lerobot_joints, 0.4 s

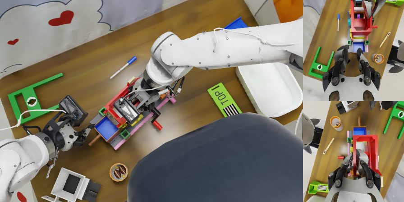R joints 9 -56 -23 -97 -23 -40 25, 349 11 180, -18 60 -78, 95 32 3, 7. L joints 7 -18 10 -117 25 -23 -22, 364 148 198, 23 -67 -71, -94 -33 0, 22. Camera 179 25 1030, 20 -9 -98, -42 -91 0
{"right_j1.pos": 9.5, "right_j2.pos": -56.1, "right_j3.pos": -22.5, "right_j4.pos": -97.5, "right_j5.pos": -22.8, "right_j6.pos": -39.8, "right_j7.pos": 24.8, "right_grip.pos": 6, "left_j1.pos": 7.2, "left_j2.pos": -17.7, "left_j3.pos": 9.6, "left_j4.pos": -116.8, "left_j5.pos": 24.6, "left_j6.pos": -22.6, "left_j7.pos": -22.0, "left_grip.pos": 18}

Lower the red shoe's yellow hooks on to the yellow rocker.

{"right_j1.pos": 5.9, "right_j2.pos": -53.4, "right_j3.pos": -21.4, "right_j4.pos": -95.4, "right_j5.pos": -28.2, "right_j6.pos": -42.7, "right_j7.pos": 16.9, "right_grip.pos": 0, "left_j1.pos": 7.2, "left_j2.pos": -17.7, "left_j3.pos": 9.6, "left_j4.pos": -116.8, "left_j5.pos": 24.6, "left_j6.pos": -22.6, "left_j7.pos": -22.0, "left_grip.pos": 19}
